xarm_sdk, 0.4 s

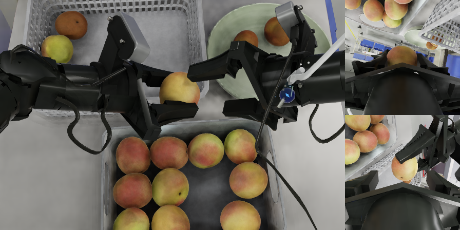R 328 -44 180, 20 82 -54, 10 53 84, 79. L 339 7 152, 22 -84 -49, 90 37 -23, 50. Camera 3 1 726, 47 2 -88, 1 -100 -2
right.set_servo_cartesian([328.1, -43.7, 180.3, 122.6, 1.6, 167.0])
right.set_gripper_position(794)
left.set_servo_cartesian([339.5, 7.1, 152.3, -154.6, 57.2, 134.3])
left.set_gripper_position(504)

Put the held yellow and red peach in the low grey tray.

right.set_servo_cartesian([327.6, -42.6, 182.4, 121.7, 1.1, 167.3])
right.set_gripper_position(801)
left.set_servo_cartesian([338.3, 5.1, 153.3, -153.0, 57.1, 135.0])
left.set_gripper_position(461)
